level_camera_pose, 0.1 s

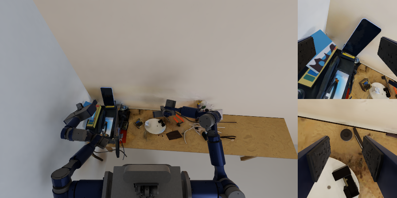R 114 1206 543, -5 90 43, 99 0 13, 43. L -356 911 460, 2 62 78, 89 -37 27, 86. Camera 1294, 1 87 49, 100 -1 0
R529802386495590543599500513043 L411728365502562578589463527086

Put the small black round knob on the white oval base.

R527802392502589546600499496044
